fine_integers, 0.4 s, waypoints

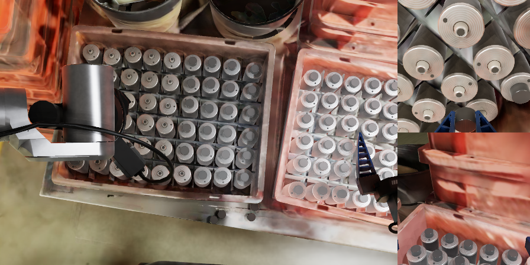R 339 -318 229, 93 25 -27, 27 -96 2, 101. L 350 188 127, 16 15 -98, -72 70 -1, 15. Camera 180 -12 1020, 17 1 -98, 7 -100 0
33916,-31762,22867,-23703,-3386,-17987,10100,35019,18824,12706,-11461,27038,1129,1460

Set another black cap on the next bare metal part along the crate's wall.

33916,-31762,22867,-23703,-3386,-17987,10100,36327,22526,11988,-12299,26444,1480,0
